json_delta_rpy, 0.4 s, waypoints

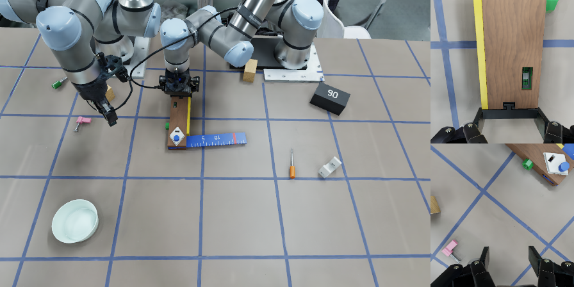R 420 -286 152, 0 0 -100, 76 65 0, 59. L 220 -86 23, -13 0 -99, 0 -100 0, 70. Camera 891 -2 803, -51 5 -86, 1 100 5

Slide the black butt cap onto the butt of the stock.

{"right": {"position": {"x": 0.2, "y": 0.0, "z": 0.2}, "rotation": {"roll": 0.2, "pitch": -0.8, "yaw": -0.1}}, "left": {"position": {"x": 0.2, "y": 1.1, "z": 2.7}, "rotation": {"roll": 0.2, "pitch": 0.7, "yaw": 0.0}, "grip": 0.35}}
